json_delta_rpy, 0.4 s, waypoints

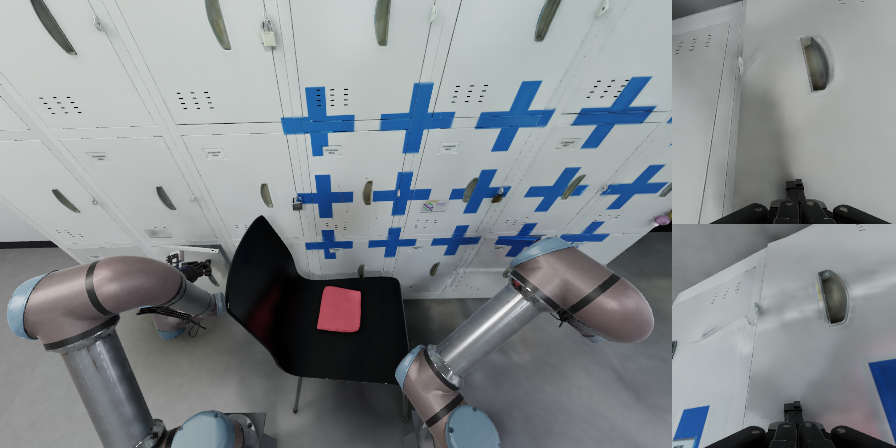R 612 -860 51, 69 -34 -64, 43 90 -1, 0. L 594 539 64, 82 -13 -56, 22 97 9, 0. Camera -51 -15 982, 68 1 -73, -1 -100 -2

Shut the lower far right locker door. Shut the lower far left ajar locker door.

{"right": {"position": {"x": 10.9, "y": -3.6, "z": 0.4}, "rotation": {"roll": 0.0, "pitch": -0.4, "yaw": 0.5}}, "left": {"position": {"x": 14.8, "y": -8.5, "z": 1.9}, "rotation": {"roll": 0.6, "pitch": -0.2, "yaw": 1.3}}}
